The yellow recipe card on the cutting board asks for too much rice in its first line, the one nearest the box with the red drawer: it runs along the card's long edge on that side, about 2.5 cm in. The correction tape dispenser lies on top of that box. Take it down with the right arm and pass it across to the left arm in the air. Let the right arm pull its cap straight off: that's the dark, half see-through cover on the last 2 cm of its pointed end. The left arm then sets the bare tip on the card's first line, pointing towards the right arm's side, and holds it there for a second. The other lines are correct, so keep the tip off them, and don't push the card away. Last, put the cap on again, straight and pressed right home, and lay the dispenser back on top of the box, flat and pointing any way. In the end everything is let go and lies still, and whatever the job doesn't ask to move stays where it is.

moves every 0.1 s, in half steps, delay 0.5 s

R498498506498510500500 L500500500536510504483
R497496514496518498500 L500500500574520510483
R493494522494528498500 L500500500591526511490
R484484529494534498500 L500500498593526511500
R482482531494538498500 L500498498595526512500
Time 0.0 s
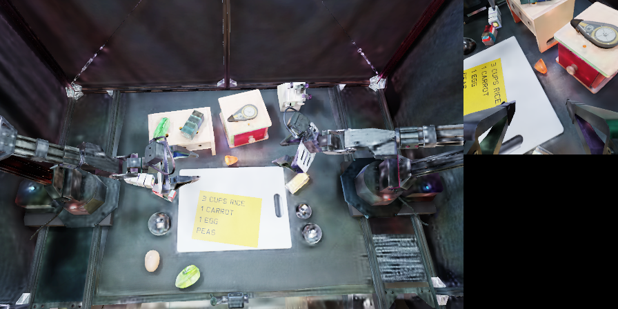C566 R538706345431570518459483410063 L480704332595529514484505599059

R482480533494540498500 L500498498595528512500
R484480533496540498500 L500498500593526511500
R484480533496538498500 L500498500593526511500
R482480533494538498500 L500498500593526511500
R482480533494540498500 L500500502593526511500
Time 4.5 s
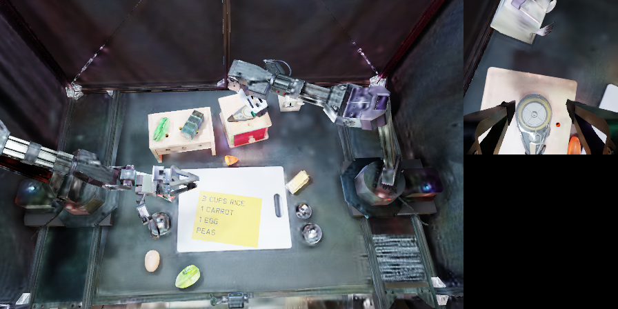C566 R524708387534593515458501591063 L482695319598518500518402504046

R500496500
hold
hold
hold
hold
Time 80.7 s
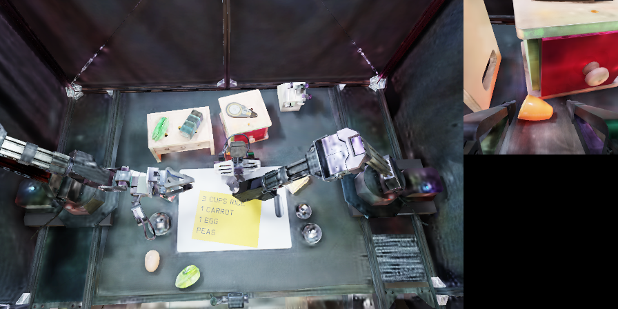C566 R507741364492549587400499491062 L478696318599517500517402504039

R496510502
R496508502
R496508502
R496506502
R498504500
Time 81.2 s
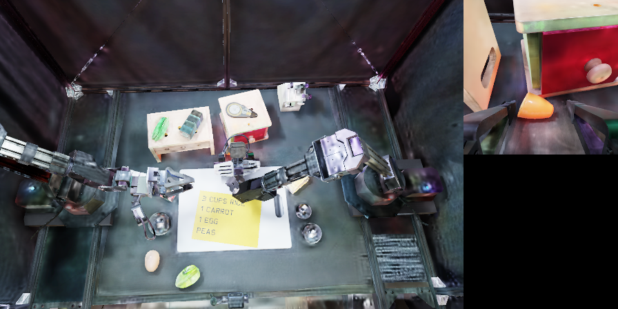C566 R507742364492549587400499491062 L478696318599517500517402504039

hold
hold
hold
hold
hold
hold
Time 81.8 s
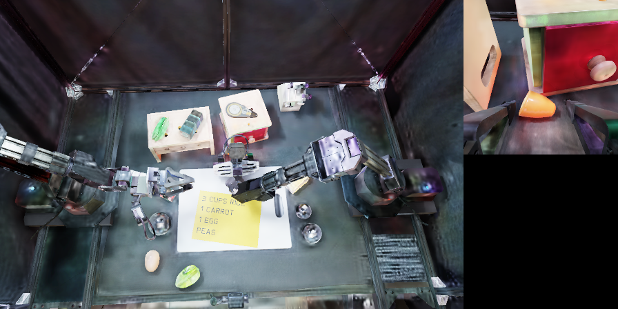C566 R506744364492549587400499491062 L478696318599517500517402504039

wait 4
R498500500500500500495
R500502500500500498495
R500500500500500498492
R500500500500500500492
R500500500500500500492
R500500500500500500492
R502502500500500498492
R500500500500500500492
R502502500500500500492
R500500500500500500492
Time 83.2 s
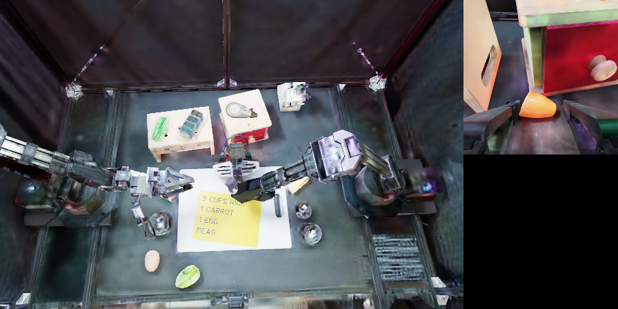C566 R506744364492549587400499491048 L478696318599517500517402504039

R500500500500500500492
R500500500500500500492
R500500500500500500506
hold
hold
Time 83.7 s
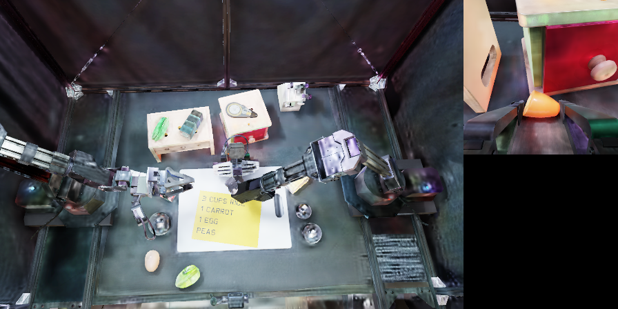C566 R506744364492549587400499491040 L478696318599517500517402504039

hold
hold
hold
R498498494498500500500
R497494488494500500500
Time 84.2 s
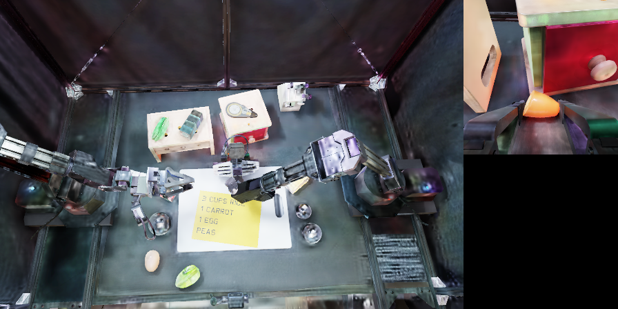C566 R506744364492549587400500491040 L478696318599517500517402504039

R495494478490498499500
R494492472486496499500
R494490474488496501500
R492494471490496501500
R492496469490496501500
R490496467490496501500
R490496469490496503500
R490496469490496503500
R490500469490494501500
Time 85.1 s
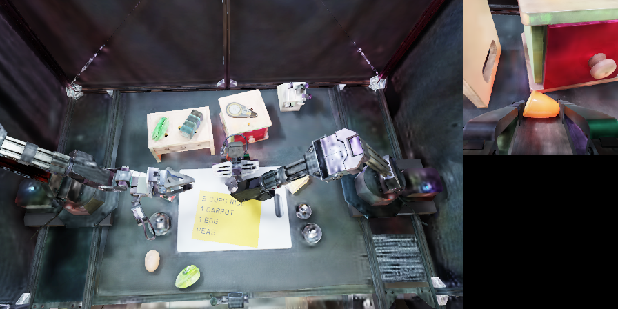C566 R506744362493554584400501491040 L478696318599517500517402504039

R492500471492494502500
R491498475494496504500
R493498478
R493500480
R493500480
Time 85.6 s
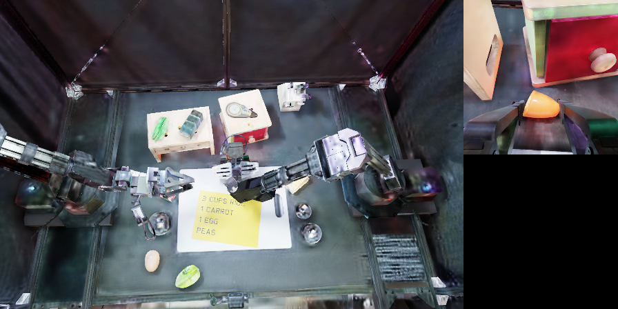C566 R506744360492558581401501490040 L478696318599517500517402504039

R495500480
R497500484
R497498486
R497500488
R497498490
R498498496
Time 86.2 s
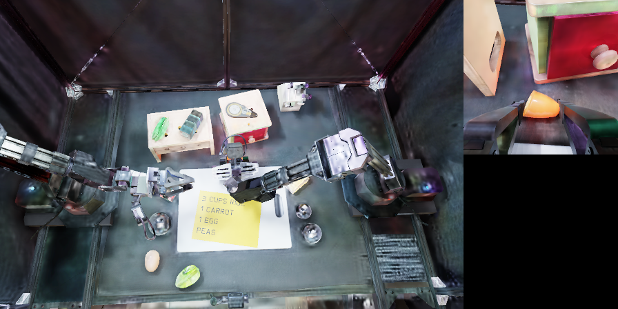C566 R505744358491559580401500489040 L478696318599517500517402504039

hold
hold
hold
hold
R500500502500500498523
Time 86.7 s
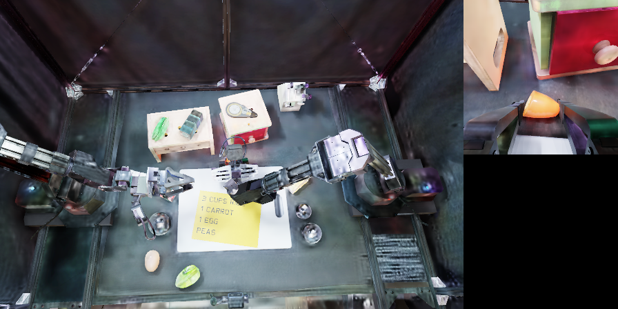C566 R505744357490560579401499488040 L478696318599517500517402504039

R500498502500500500523
R500498502502500500514
hold
R500498504
R500498504
R500500504
